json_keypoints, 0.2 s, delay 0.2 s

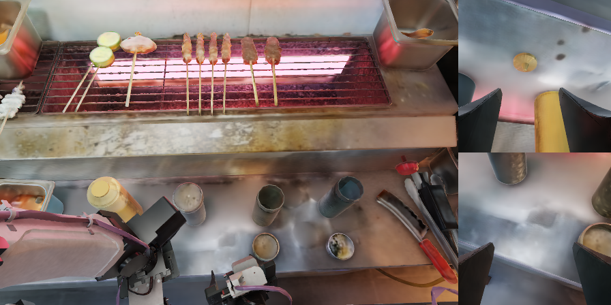R 118 -7 59, 88 33 -34, 35 -94 0, 87. L 159 178 64, -1 2 -100, -33 95 2, 62. Camera 59 9 708, 46 -2 -89, -2 -100 1
{"right": {"points": [12.0, -45.6, 100.3, 99.2, 43.5, 59.2, 136.2, -56.5, 59.1]}, "left": {"points": [160.4, 175.9, 184.3, 145.8, 216.6, 65.1, 172.6, 138.9, 63.7]}}

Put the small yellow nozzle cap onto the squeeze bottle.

{"right": {"points": [12.2, -45.7, 100.1, 99.5, 43.5, 59.1, 136.4, -56.9, 59.0]}, "left": {"points": [161.9, 174.3, 180.6, 149.0, 213.2, 60.7, 175.6, 135.9, 60.6]}}
